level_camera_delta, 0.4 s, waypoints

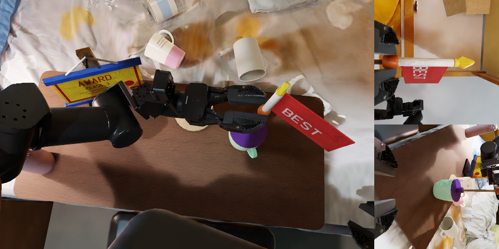R 388 739 -19, -68 48 56, 64 0 77, 38. L 151 607 191, 95 -26 -17, -18 0 -98, 22. Camera 925, 0 97 26, 100 0 0

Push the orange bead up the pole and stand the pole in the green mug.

R500500500500500500501 L500549498500462500478
